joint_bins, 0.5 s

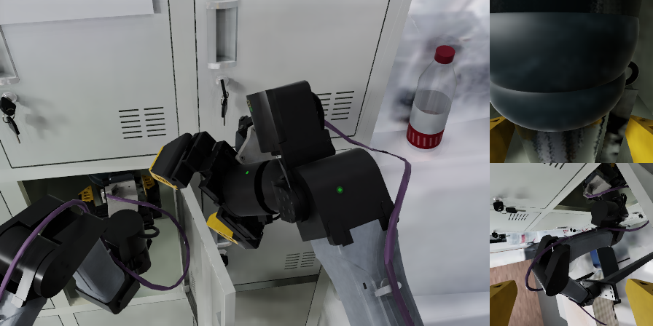R joints 15 58 91 -76 -29 53, 186 -97 590, 48 63 -61, -20 -59 -78, 92. L joints -36 136 56 81 -44 0, 474 26 283, 99 14 0, 14 -99 0, 93. Camera -230 -77 1112, 66 -13 -74, -16 -99 3

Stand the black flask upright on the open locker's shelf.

128 128 128 128 128 128 255 112 113 106 125 112 121 255
